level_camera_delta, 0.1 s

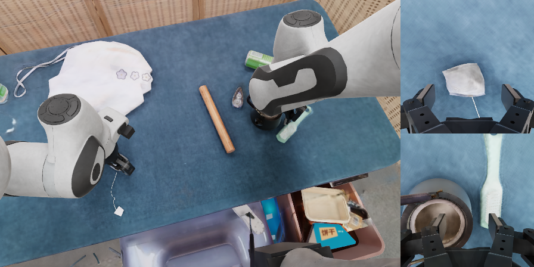R 241 687 346, 14 98 -13, 70 -19 -69, 50. L -234 710 202, 0 100 -1, 85 0 -52, 76. Camera 747, 1 92 38, 100 -1 0

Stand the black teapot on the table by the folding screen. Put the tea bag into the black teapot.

R499507499500503500500 L499507507500499499499
